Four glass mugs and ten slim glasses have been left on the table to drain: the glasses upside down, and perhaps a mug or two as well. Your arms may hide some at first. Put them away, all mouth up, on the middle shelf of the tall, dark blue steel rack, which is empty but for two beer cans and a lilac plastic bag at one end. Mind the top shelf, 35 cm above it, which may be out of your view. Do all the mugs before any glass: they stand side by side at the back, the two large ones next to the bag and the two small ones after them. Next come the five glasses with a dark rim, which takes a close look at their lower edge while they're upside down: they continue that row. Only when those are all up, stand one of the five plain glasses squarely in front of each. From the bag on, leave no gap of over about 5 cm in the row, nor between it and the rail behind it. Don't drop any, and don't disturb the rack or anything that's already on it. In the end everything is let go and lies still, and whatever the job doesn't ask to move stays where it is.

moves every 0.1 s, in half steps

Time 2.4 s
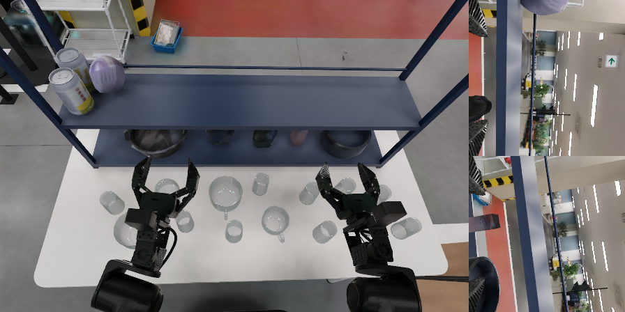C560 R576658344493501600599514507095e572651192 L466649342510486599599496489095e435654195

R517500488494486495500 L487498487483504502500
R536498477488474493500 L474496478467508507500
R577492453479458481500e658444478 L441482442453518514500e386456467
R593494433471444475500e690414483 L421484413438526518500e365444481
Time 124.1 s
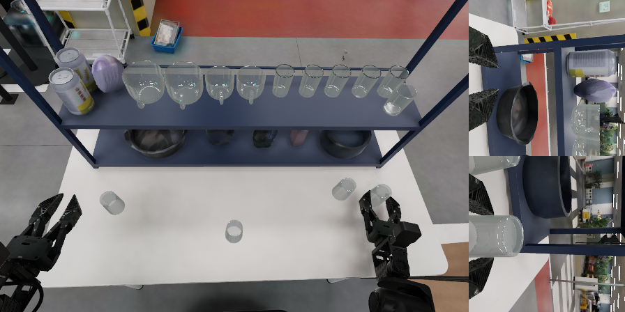C560 R622701335521522595598500478051e586649198 L405660314510526596599500489028e423639169

R501418496501486488490
R500392497502482478490e564458453
R496378502506480456490e571454461
R488376506508478438490
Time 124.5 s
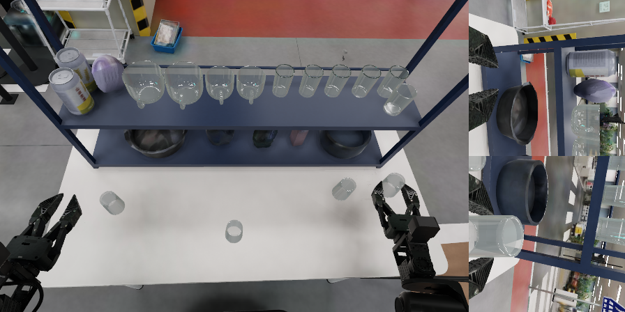C560 R622679335513515598597478490051e597642192 L405660314510526596599500489028e423639169

R480382512508480421490
R481384518512484406490
R478394521515488403490
R477404520513492404490
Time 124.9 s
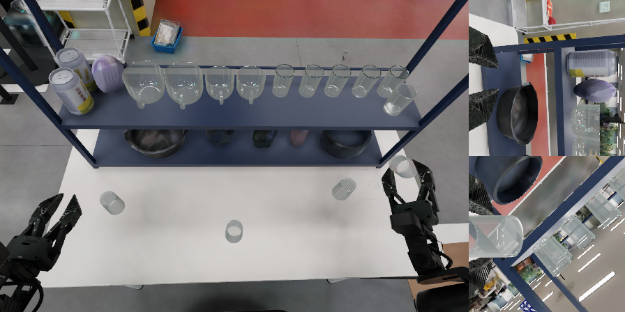C560 R619656339509499600561421494051e608635191 L405660314510526596599500489028e423639169

R476410522513500404490
R472412524515504403490
R466422527512508403490
R466428531511512405490
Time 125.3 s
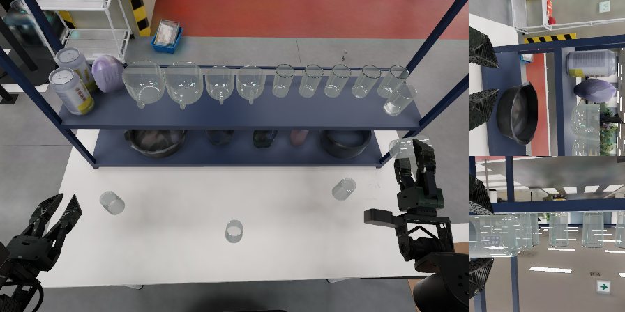C560 R614639344508484598490402485051e615630197 L405660314510526596599500489028e423639169

R459444534507516406490
R457454535502520406490
R455468539498522408490
R455476541495524408490
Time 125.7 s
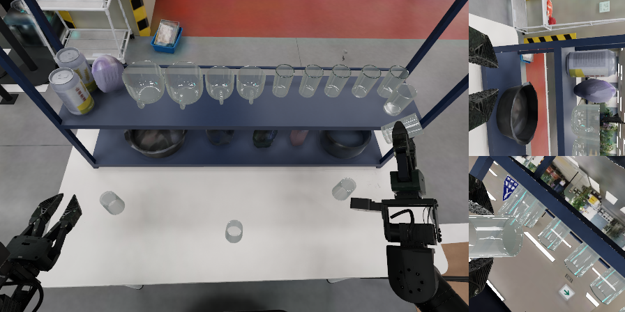C560 R606630351510477597426433492051e618629209 L405660314510526596599500489028e423639169

R457490543492526413490
R461496543491526417490e495506552
R466502537491522433490
R477502530492518448490
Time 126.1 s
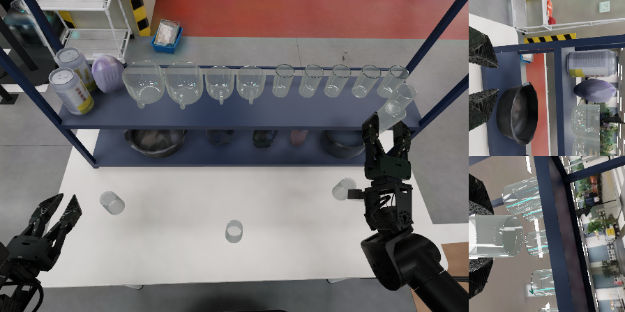C560 R598630359514478597402484511051e618630218 L405660314510526596599500489028e423639169

R480504522493512464490
R486500515494508475490
R492498507497504488490
R498496503
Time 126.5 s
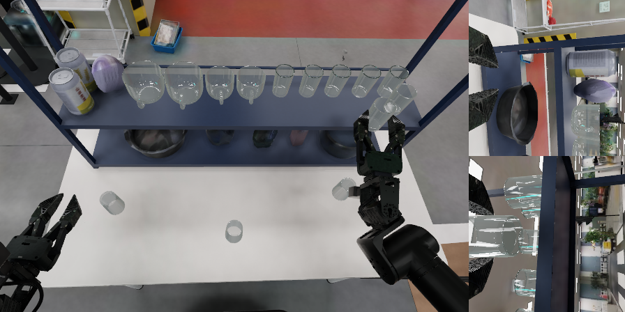C560 R596631361516479597401500516051e618629222 L405660314510526596599500489028e423639169

hold
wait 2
R505506526
R510512556
R514512577
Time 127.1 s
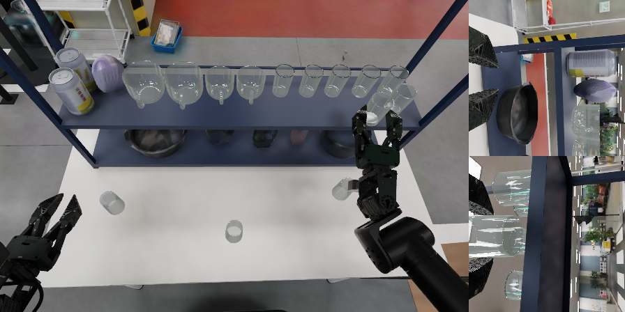C560 R597633369515479597401500515051e615632226 L405660314510526596599500489028e423639169

R515510585
R510514559
R505520532
R500518513
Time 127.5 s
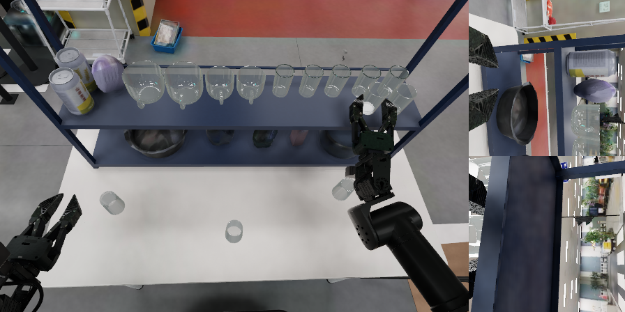C560 R599636379516479597401500516051e609635235 L405660314510526596599500489028e423639169

R499506504
hold
hold
hold
R498500499500500500514
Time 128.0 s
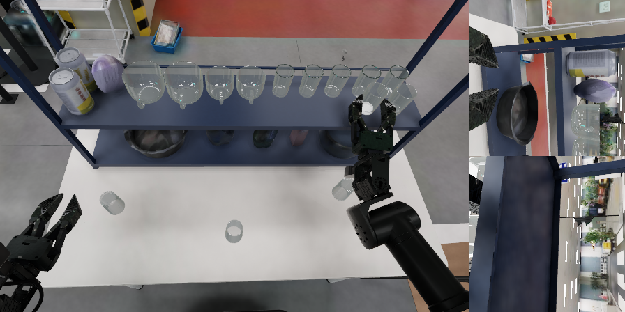C560 R599636379516479597401500516051e608636235 L405660314510526596599500489028e423639169

R500500500500500500509
R500500500500500500507
hold
hold
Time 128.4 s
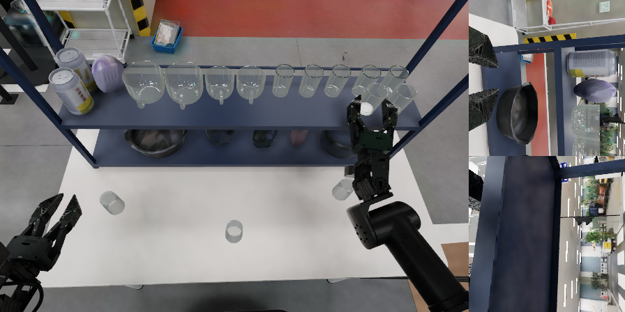C560 R599636379516479597401500516058e609636234 L405660314510526596599500489028e423639169

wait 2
R497498475
R492496448
R486494413506494522500
R481490387510488546500
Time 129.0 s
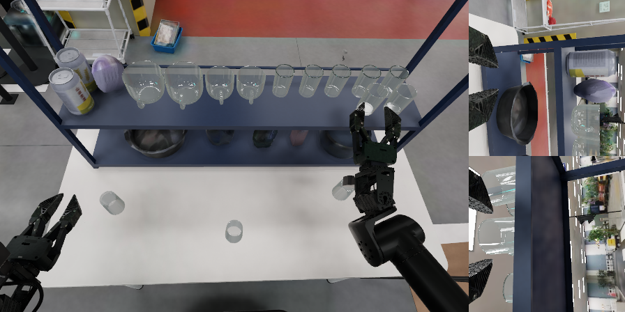C560 R597633367516477596402487513058e612635226 L405660314510526596599500489028e423639169

R486514401505488572507
R490532424501486594507
R494548455497494602516
R500558477493500601513
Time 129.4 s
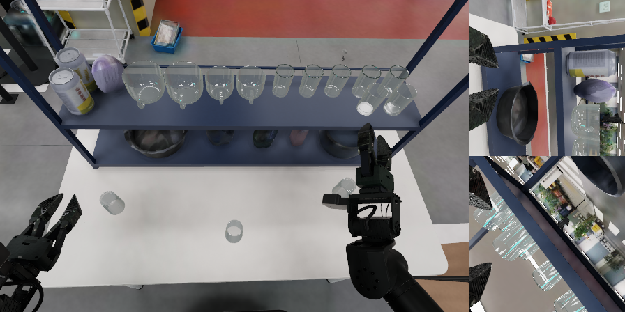C560 R596641354522491597432427508069e608639213 L405660314510526596599500489028e423639169

R499558484494502602518
R502558484497506602513
R501560473499510603513e430538456
R501560463499512603508
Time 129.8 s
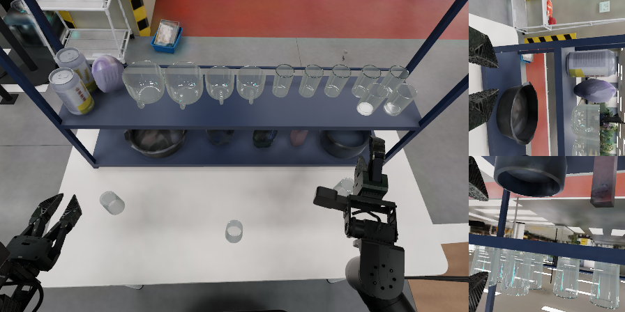C560 R596655350525512596502401512086e596646206 L405660314510526596599500489028e423639169

R501562453502514602508
R503560447503518601505
R501564440500522601505
R503562437501524600500e425506447
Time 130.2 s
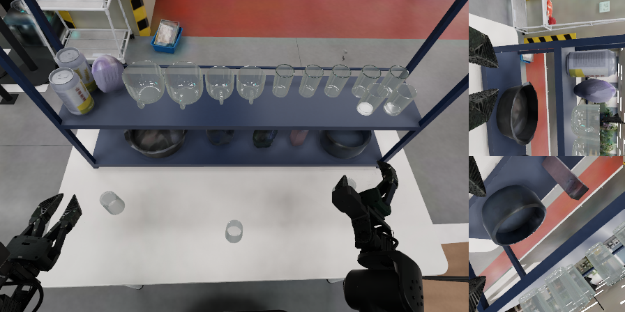C560 R594668340520530593572430507093e579650195 L405660314510526596599500489028e423639169

R502560436499526596500e433500453
R507558435495528588500
R503548444498524572500
R504540452497522559500e484490472
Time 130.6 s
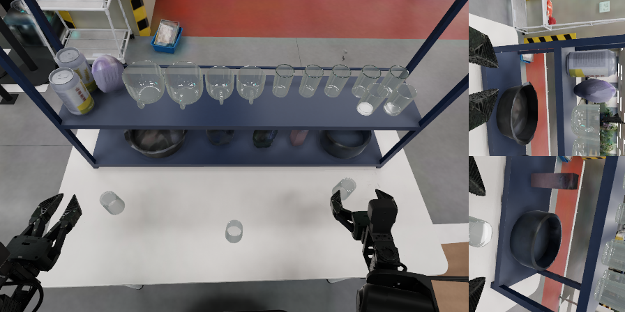C560 R593679329514542590598485492094e566650188 L405660314510526596599500489028e423639169

R507530465495516539500e510490477
R507518475496510525500
R504508488499506512500
R505504494e506498495
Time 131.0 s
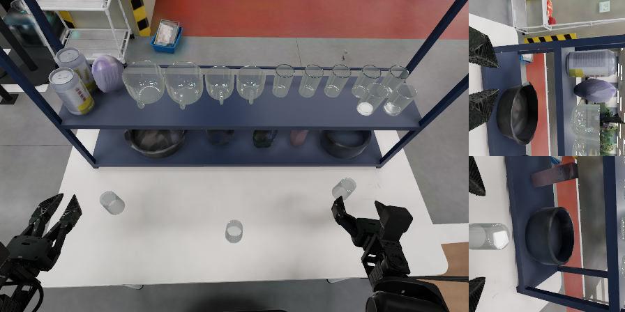C560 R594682325513546588599500485094e567650185 L405660314510526596599500489028e423639169

Re511498496
hold
hold
hold
R499522512508500499495
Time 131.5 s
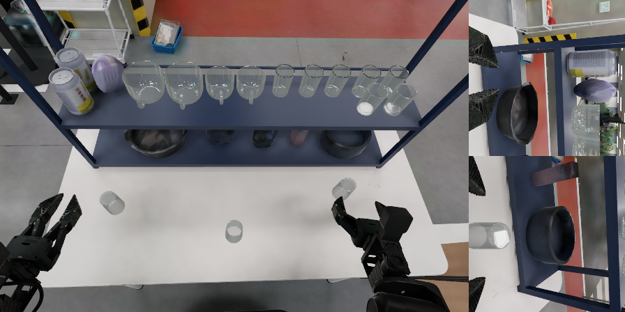C560 R594682325514544589599500485094e568649185 L405660314510526596599500489028e423639169

R502542524515500497495
R502578530517498498488e526502512
R504586541521498499489e537510534
R509582545518500496490
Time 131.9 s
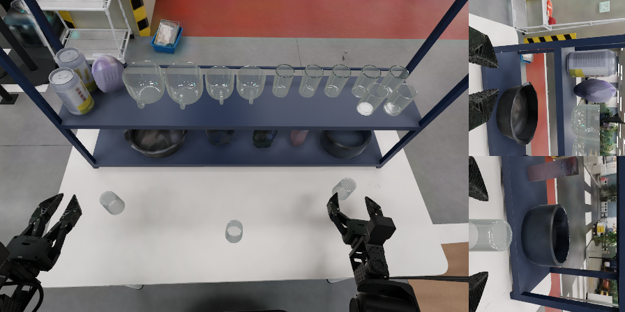C560 R595695333514529595599500485083e571650189 L405660314510526596599500489028e423639169

R505568549517500498494
R503544545511500499500e531512562
R505532536507500501500e540506549
R503512522
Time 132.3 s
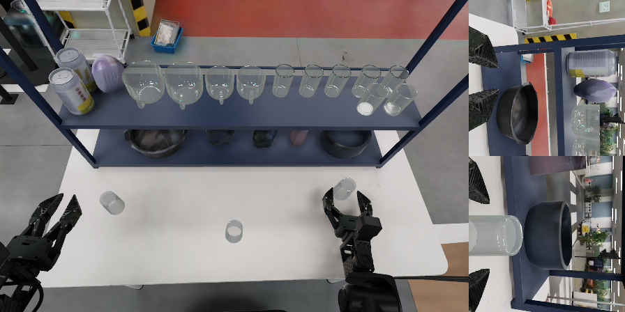C560 R596703340514521597599500485079e575653199 L405660314510526596599500489028e423639169

R501506508
hold
hold
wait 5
R500500500500500500460
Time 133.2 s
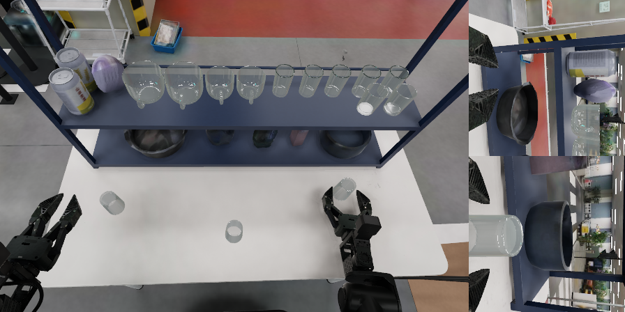C560 R596703341514521597599500486077e576653201 L405660314510526596599500489028e423639169

R500500500500500500460
R500500500500500500463
R500500500500500500480
R500500500500500500486
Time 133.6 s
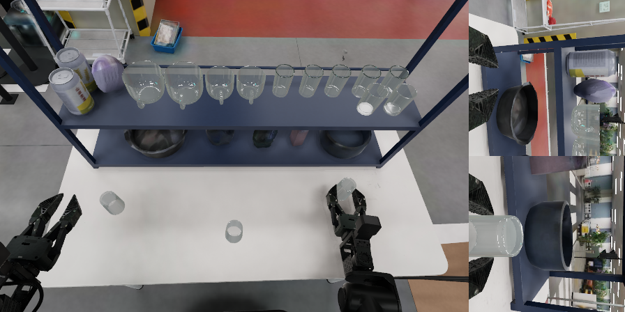C560 R596703341514521597599500486051e576653200 L405660314510526596599500489028e423639169

R500500500500500500486
R500500500500500500486
R500474497498502499490
R501448496500504497490
R504406495503498480490e555476462
R508384493503494464490e583466461
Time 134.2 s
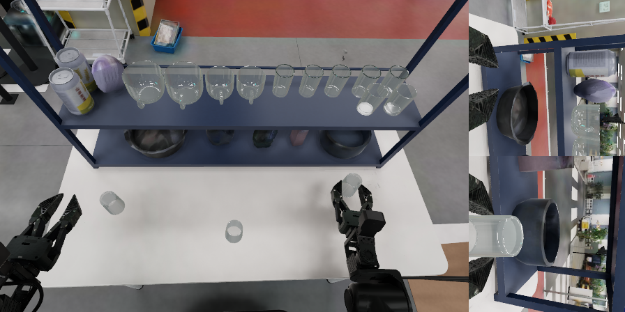C560 R598691340517520596598491484051e582650196 L405660314510526596599500489028e423639169

R506370499506480434490
R505372504507472412490
R512390507509472403490
R515402509513474399490
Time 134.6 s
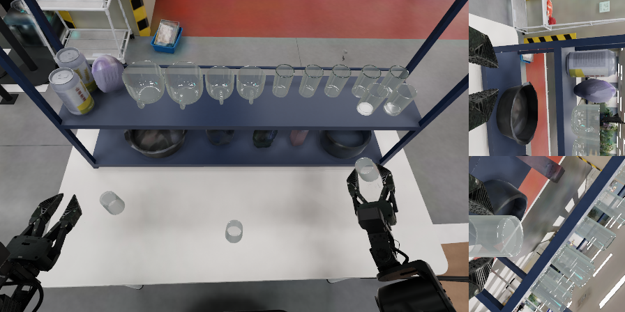C560 R600666342508505600575433497051e602640193 L405660314510526596599500489028e423639169

R513414510515480395490
R509414512516484394490
R495422516517490397490
R488426521518496395490
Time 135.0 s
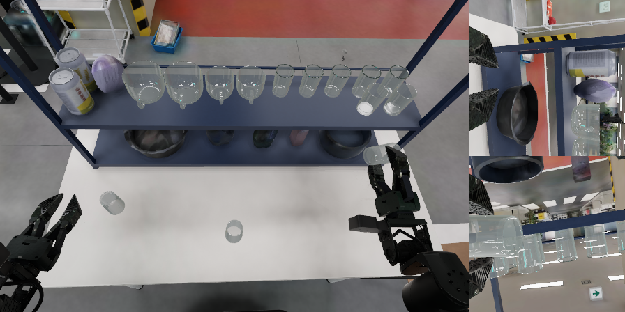C560 R602649345498491600505401491051e616629198 L405660314510526596599500489028e423639169

R472436526517504397490
R462438529517510399490
R449450534513514404490
R467474523508510443490
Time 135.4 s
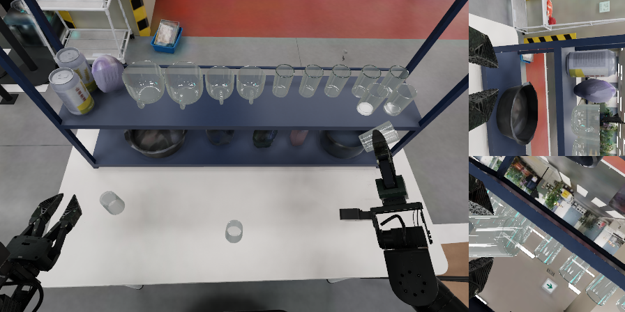C560 R595638350496483598438423484051e620627208 L405660314510526596599500489028e423639169

R464476523509512446490
R477480517506512456490
R459476527505516448490
R445476536505528418490
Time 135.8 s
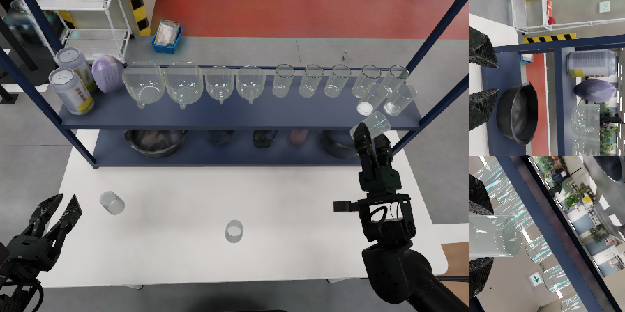C560 R588634355500481598410457492051e619629215 L405660314510526596599500489028e423639169

R438476538503526424490
R446478534502524438490
R459480524502516458490
R469486517501510476490
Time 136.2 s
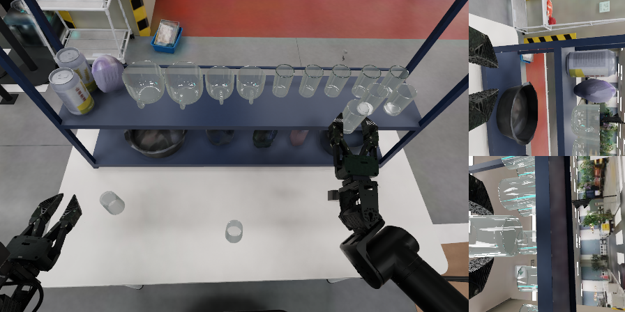C560 R579632361507480598400497506051e616631224 L405660314510526596599500489028e423639169

R484490508501504488490
R492492504
R497496500
hold
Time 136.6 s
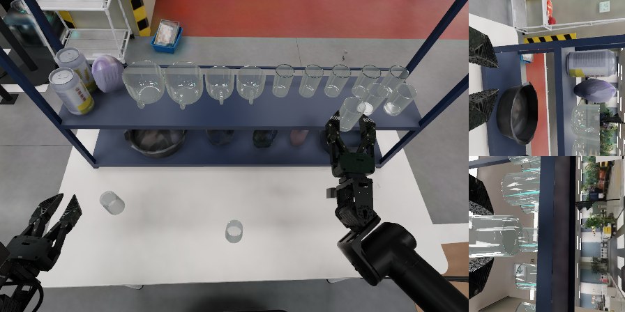C560 R577631361507479598400500507051e615632226 L405660314510526596599500489028e423639169

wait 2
R502504527
R504510556
R508512577
R508510585
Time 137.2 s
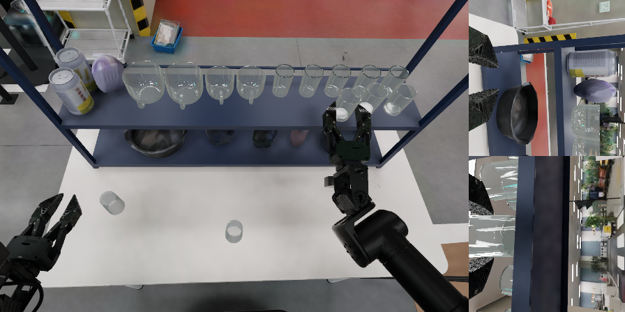C560 R578633373506479598400500507051e610635232 L405660314510526596599500489028e423639169

R507514559
R504520531
R500516513
R499504504
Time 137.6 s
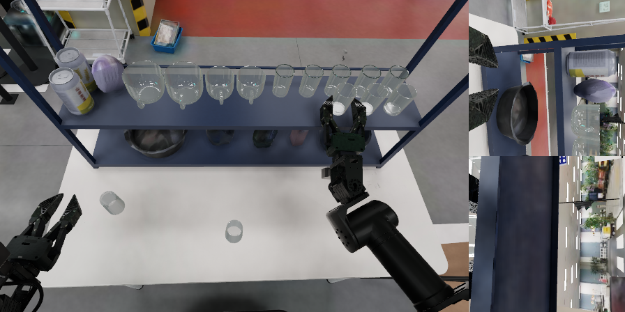C560 R578637379507479598400500507051e605638237 L405660314510526596599500489028e423639169

hold
hold
hold
R500498500500500500514
R500498500500500500509
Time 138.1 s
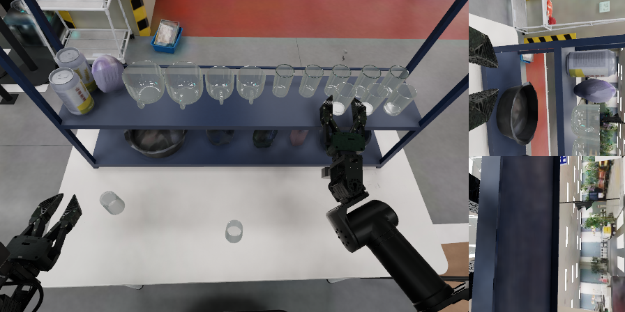C560 R578636379507479598400500507054e605638237 L405660314510526596599500489028e423639169

R500500500500500500507
hold
hold
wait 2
R499498472
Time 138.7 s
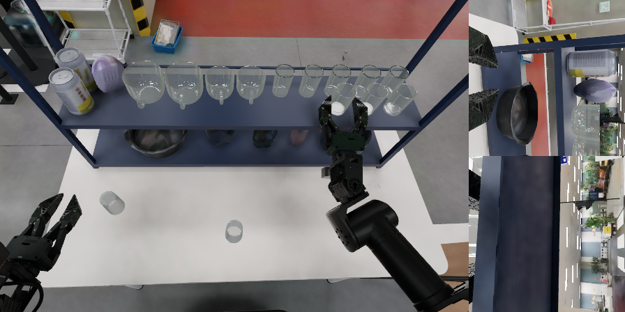C560 R578636378507479597400500507058e606637236 L405660314510526596599500489028e423639169

R497494445
R492494405497494523500
R487492379496490548500
R470514378498478574506
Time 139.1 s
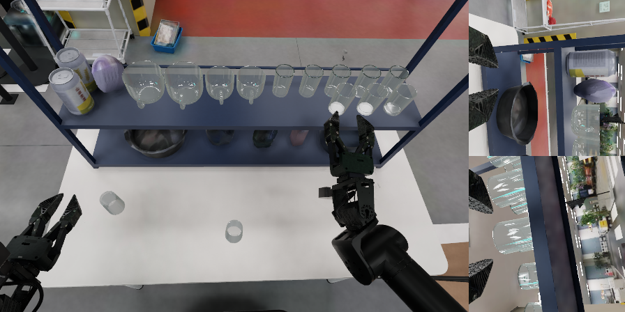C560 R576633359507481598403474501059e612636222 L405660314510526596599500489028e423639169

R456536390498466594506
R449558402494464599513
R443562413492462598511
R437570418487462599516
